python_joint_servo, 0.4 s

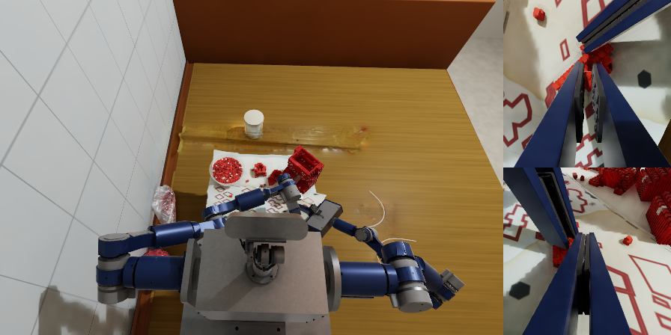R joints -102 44 64 -108 78 22 -50, 386 -191 28, 56 66 -50, 76 -65 0, 0. L joints -124 -137 145 -32 -7 73 6, 385 -155 29, 7 -22 -97, -95 -31 0, 5. Camera -145 25 1247, 51 0 -86, 3 -100 1
right.servo_j([-1.780, 0.775, 1.123, -1.892, 1.356, 0.386, -0.880])
right.gripper.move(0.000)
left.servo_j([-2.156, -2.390, 2.525, -0.551, -0.123, 1.272, 0.108])
left.gripper.move(0.005)

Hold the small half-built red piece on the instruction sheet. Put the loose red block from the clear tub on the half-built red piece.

left.servo_j([-2.159, -2.394, 2.521, -0.532, -0.124, 1.259, 0.111])
left.gripper.move(0.000)
